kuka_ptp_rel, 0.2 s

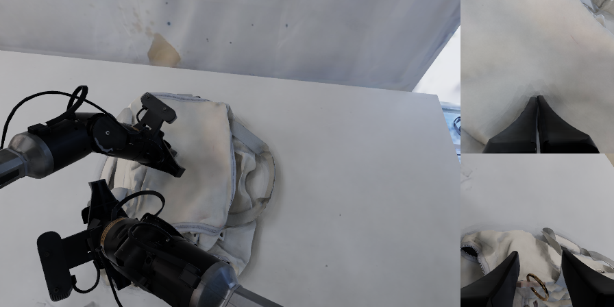R joints 69 113 -89 3 26 -57, 200 211 167, 25 66 -71, 75 34 57, 45. L joints -18 98 -63 -20 30 30, 392 148 120, 43 -26 -86, -53 -85 0, 0. Camera 83 -32 640, 53 8 -84, 15 -99 0

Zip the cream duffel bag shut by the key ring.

R: PTP_REL {A1 0.14, A2 -0.04, A3 0.13, A4 -0.30, A5 -0.12, A6 0.26}
R: GRIP(48.9)
L: PTP_REL {A1 -0.10, A2 -0.01, A3 -0.10, A4 0.80, A5 0.12, A6 -0.63}
